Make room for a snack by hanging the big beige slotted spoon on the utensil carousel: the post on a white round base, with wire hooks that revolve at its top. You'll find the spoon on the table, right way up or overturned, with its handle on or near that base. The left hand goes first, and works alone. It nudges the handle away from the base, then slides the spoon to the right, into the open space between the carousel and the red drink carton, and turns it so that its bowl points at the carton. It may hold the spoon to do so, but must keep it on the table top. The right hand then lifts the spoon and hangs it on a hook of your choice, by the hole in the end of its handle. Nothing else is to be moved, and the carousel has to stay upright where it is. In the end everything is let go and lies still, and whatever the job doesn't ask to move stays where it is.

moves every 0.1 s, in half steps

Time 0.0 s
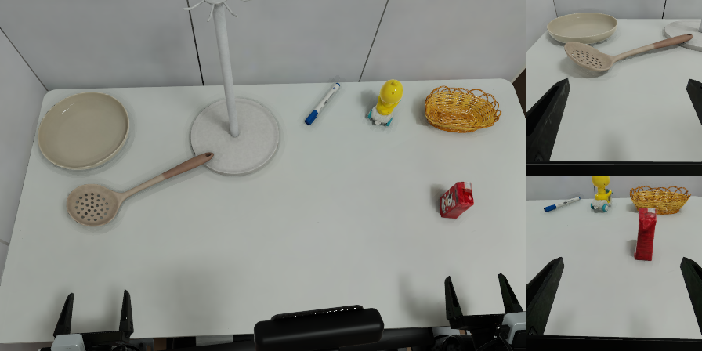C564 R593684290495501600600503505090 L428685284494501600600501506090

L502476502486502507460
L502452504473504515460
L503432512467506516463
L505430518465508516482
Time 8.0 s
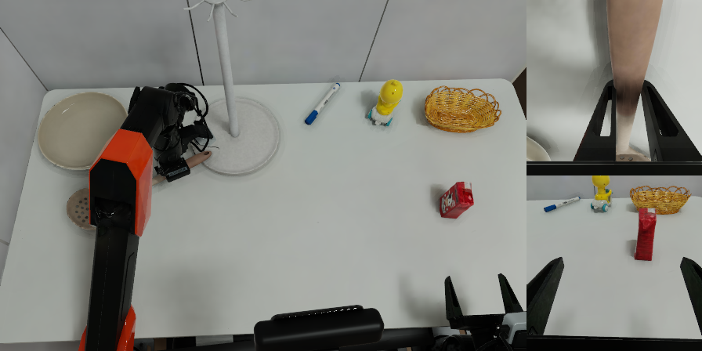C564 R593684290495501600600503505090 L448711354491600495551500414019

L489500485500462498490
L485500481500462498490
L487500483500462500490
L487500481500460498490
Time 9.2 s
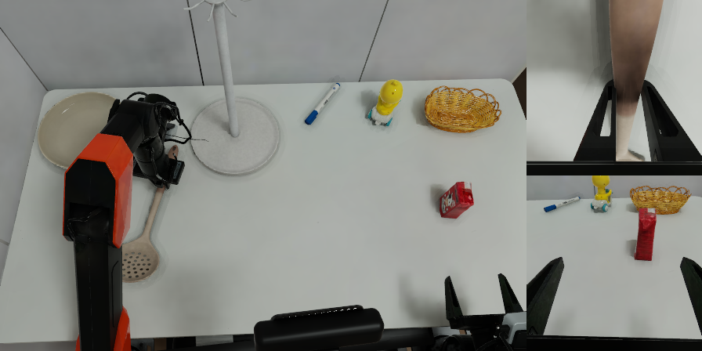C564 R593684290495501600600503505090 L445712346499600494598500482019

L539498486502464498490
L541498484502466500490
L541496484502466498490
L543498484502466498490
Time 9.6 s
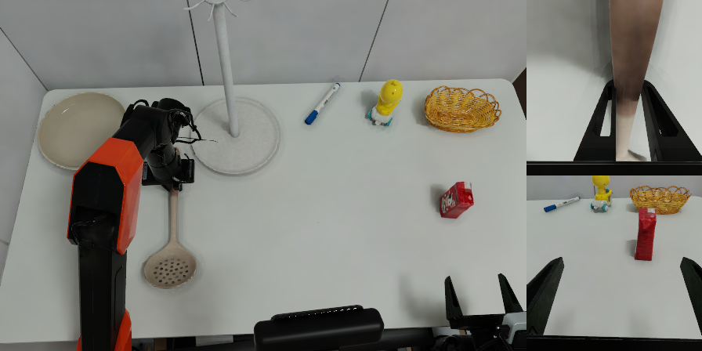C564 R593684290495501600600503505090 L452712344501600495600499509019

L543498484502464498490
L545498484502464496490
L545498486502466496490
L543496486502466498490
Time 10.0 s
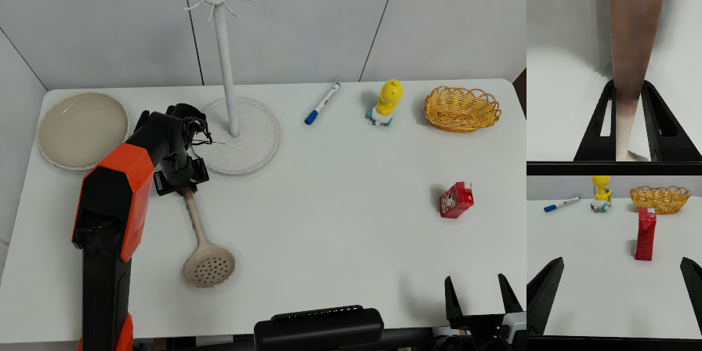C564 R593684290495501600600503505090 L459712342503600497594498533019

L547498486502466496490
L551498486504466496490
L553498489504466496490
L553498489506466496490
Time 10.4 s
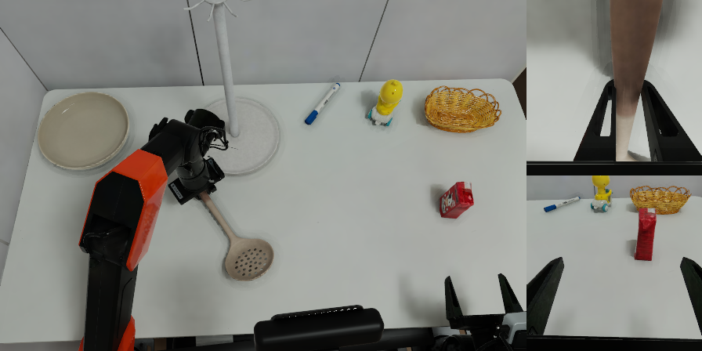C564 R593684290495501600600503505090 L469712340506600501579494560019

L553498491506466496490
L555498491508466496490
L558498493508468496490
L561498491508468494490
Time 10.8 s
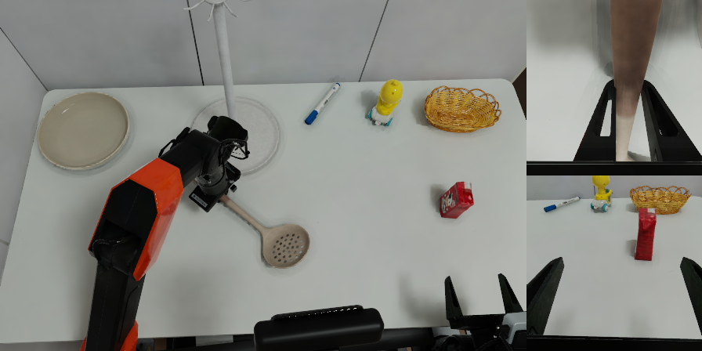C564 R593684290495501600600503505090 L479711339508599508560489579019

L566498495510468494490
L570498497514468495490
L576498500516470495490
L582498504518470495490
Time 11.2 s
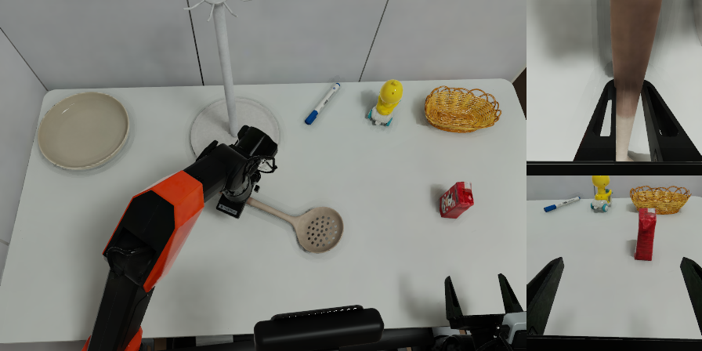C564 R593684290495501600600503505090 L491711338507598519538480591019

L584498508520474495490
L589498514522478495490
L568496511516486497490
L567498515516490497490
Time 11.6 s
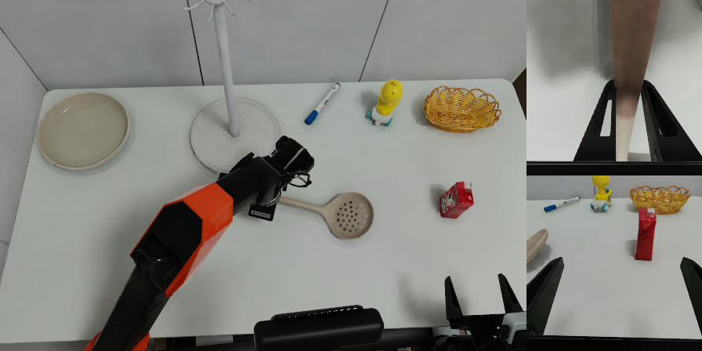C564 R593684290495501600600503505090 L505711340505595531523469592019

L569496519520488495490
L573498518520488495490
L552498509514496497490
L542498510512500499490
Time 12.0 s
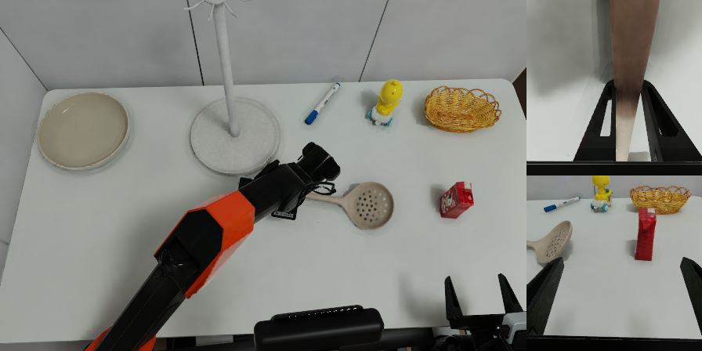C564 R593684290495501600600503505090 L514711343503591541516459590019

L535498512512498499490
L539496512512498497490
L536498508510500496490
L530496507508500498490
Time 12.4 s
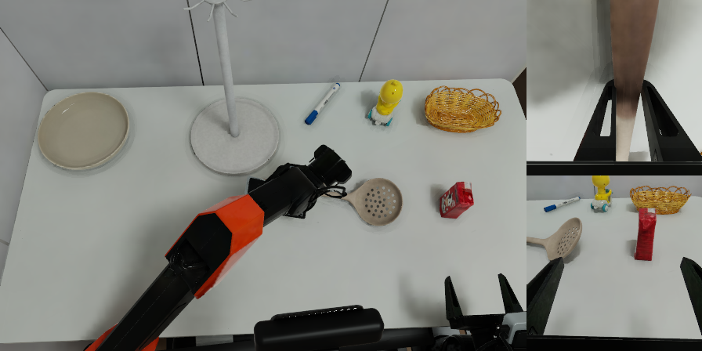C564 R593684290495501600600503505090 L519711345503588547514453587019

L524496507508500498490
L524496507508500496490
L522496505506500498490
L524496505506498498490
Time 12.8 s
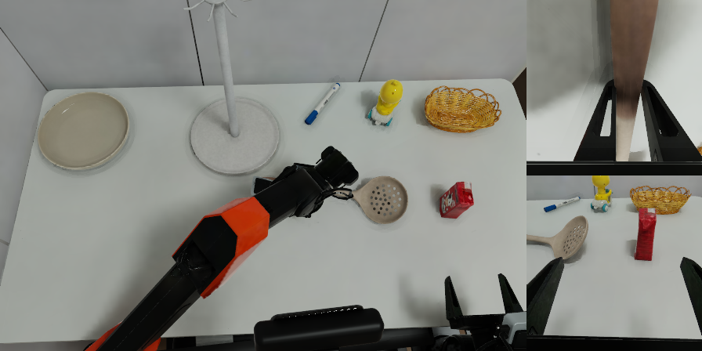C564 R593684290495501600600503505090 L522711346503587550513450586019

L522494505506500496490
L516494503
L508494500
L506496498
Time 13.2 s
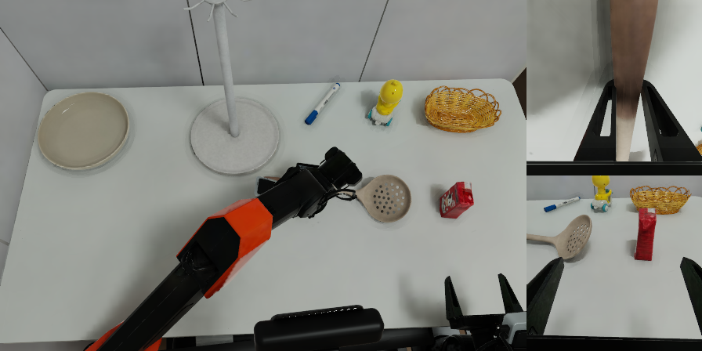C564 R593684290495501600600503505090 L524712347503586551513449585019

L506496498
L506496498
L504496500
hold
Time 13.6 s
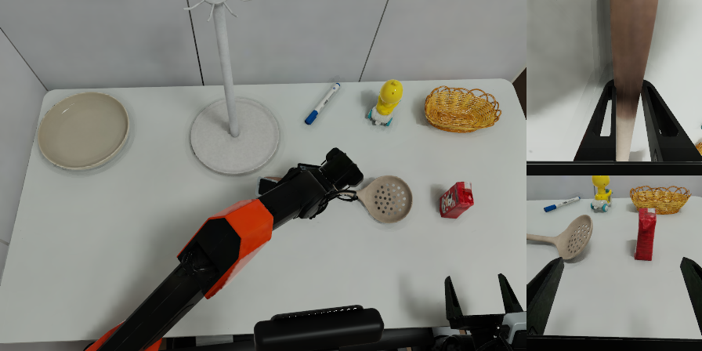C564 R593684290495501600600503505090 L524712346504586551513449585019

hold
hold
L500500500500500500519
L500500500500500500519
L500500500500500500514
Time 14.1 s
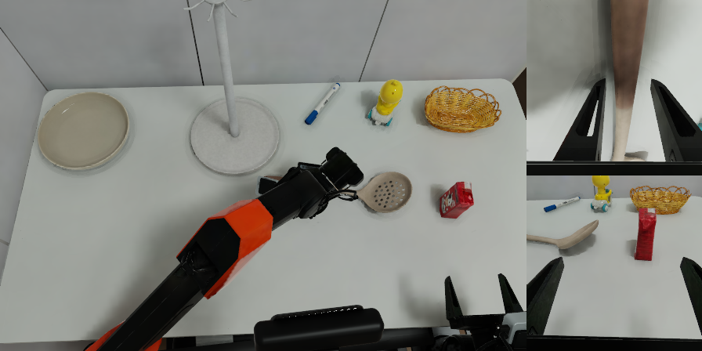C564 R593684290495501600600503505090 L524711347504585553513447584035

hold
hold
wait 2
L495466478502498498500
L488430457
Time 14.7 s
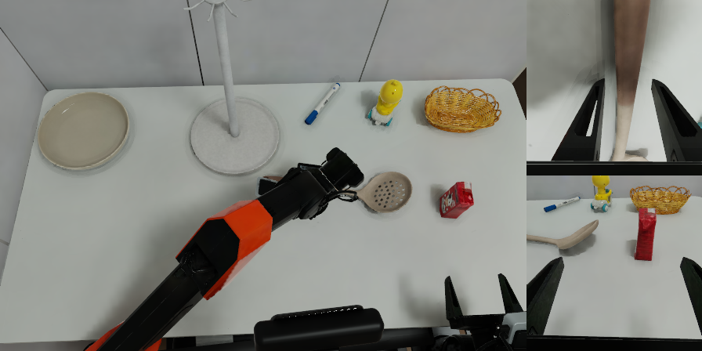C564 R593684290495501600600503505090 L524708345504585552512448584036

L466424456502494498500
L443438471502490498500
L433462481500488502500
L427468484500486502500
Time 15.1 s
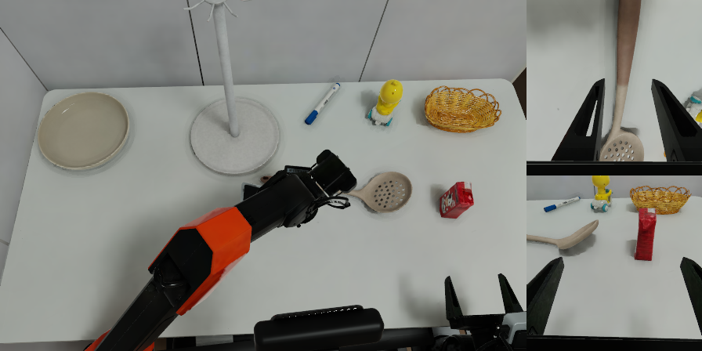C564 R593684290495501600600503505090 L516697338502585553507447585036

L425468484500484502500
L427468484500486502500
L429464487502486502500
L425466484500486502500
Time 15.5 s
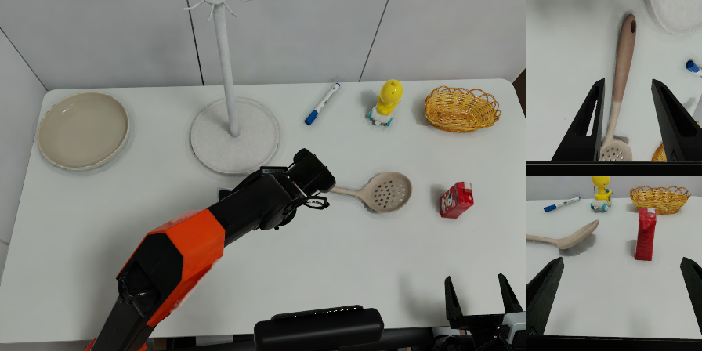C564 R593684290495501600600503505090 L504692336497585553500447585036

L429468485500486502500
L427468484500484502500
L425468482500484502500
L427470482500486502500
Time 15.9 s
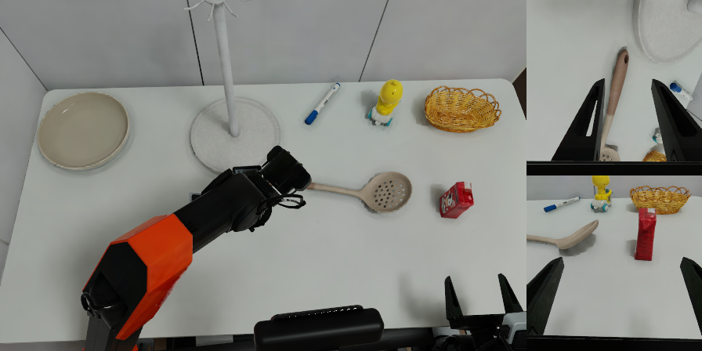C564 R593684290495501600600503505090 L492685333493585552493448585036

L421456480500488502500
L413446478500486502500
L413428478500490500500
L421418478
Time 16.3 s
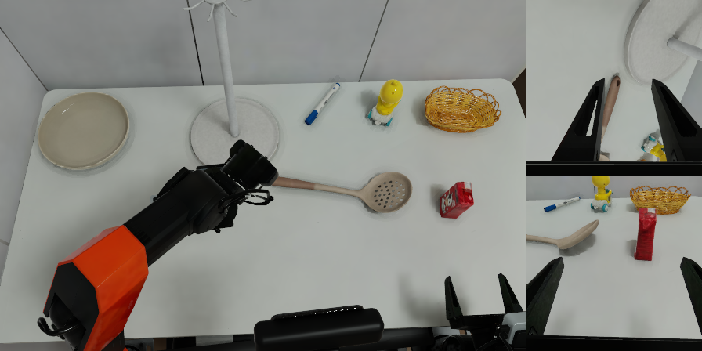C564 R593684290495501600600503505090 L476676328487586549489449585036

L453444488
L484470499506498496500
L498494502
hold
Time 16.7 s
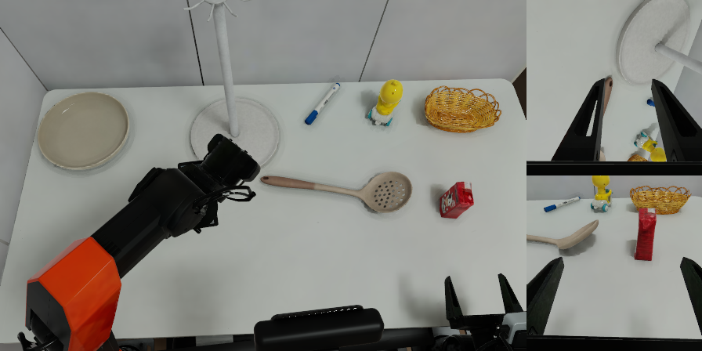C564 R593684290495501600600503505090 L472670327488585551488448584036

hold
hold
R488476505490490492460
R475452511481480485460
R465438522475472483464
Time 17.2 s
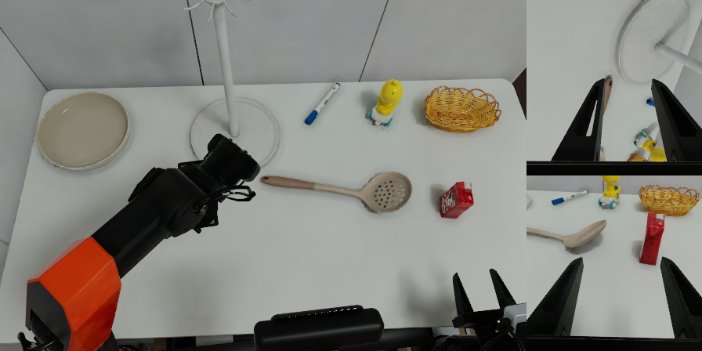C564 R590678292488508599599497513053 L473670327489585551488448584036

R464440530473472483483
R462448540473472483494
R460450546475470481500
R459458552477472483500
